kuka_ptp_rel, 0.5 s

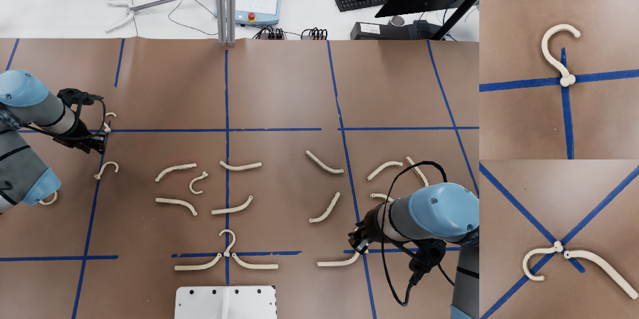R joints 22 -97 131 -82 105 -151, 246 -339 118, -1 0 -100, -71 71 0, 32. L joints -48 -107 -93 -105 -122 -47, 514 391 54, 0 0 -100, -11 -99 0, 39. Camera 190 -22 798, 36 -3 -93, -3 -100 2

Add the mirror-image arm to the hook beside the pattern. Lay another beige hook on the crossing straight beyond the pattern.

R: PTP_REL {A1 1.68, A2 2.91, A3 -4.72, A4 1.63, A5 1.18, A6 15.06}
R: GRIP(32.2)
L: PTP_REL {A1 1.78, A2 2.58, A3 -2.48, A4 -0.97, A5 1.06, A6 4.81}
L: GRIP(38.9)
